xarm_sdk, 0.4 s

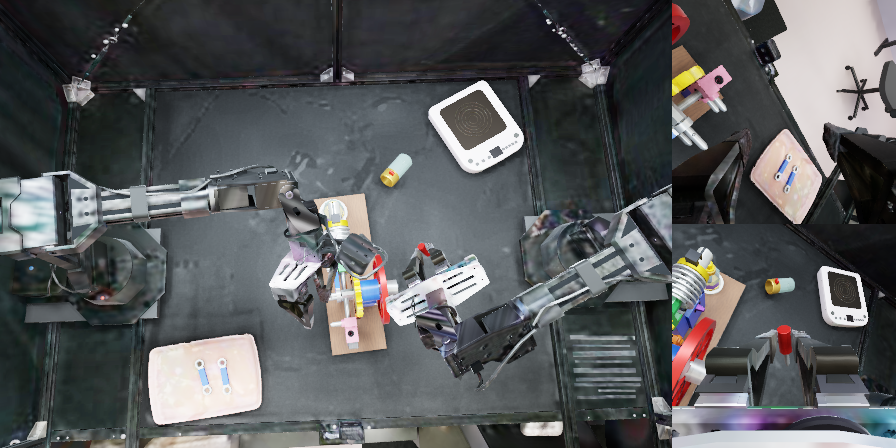R -16 -125 249, 72 0 -69, 37 -85 39, 11. L -100 53 253, -74 -16 -65, -64 42 64, 53. Camera -158 24 1053, 23 -1 -97, -4 -100 0
right.set_servo_cartesian([-15.7, -124.7, 248.6, 150.8, -37.4, 42.3])
right.set_gripper_position(167)
left.set_servo_cartesian([-99.9, 53.2, 252.5, 135.5, -24.9, -100.9])
left.set_gripper_position(823)

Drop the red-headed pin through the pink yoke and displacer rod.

right.set_servo_cartesian([-56.0, -84.1, 274.9, 152.5, -51.6, 42.4])
right.set_gripper_position(0)
left.set_servo_cartesian([-102.2, 58.6, 240.6, 136.0, -24.7, -101.1])
left.set_gripper_position(846)
